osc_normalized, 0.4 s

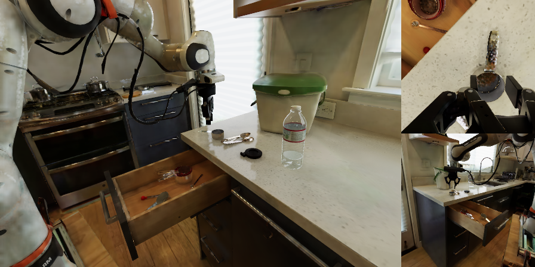R 671 58 85, 2 0 -100, 86 50 2, 41. Camera 77 -487 380, 64 65 -40, 69 -72 -8

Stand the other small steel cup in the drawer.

[0.005, 0.087, 0.007, 0.002, 0.001, -0.079, 0.10]
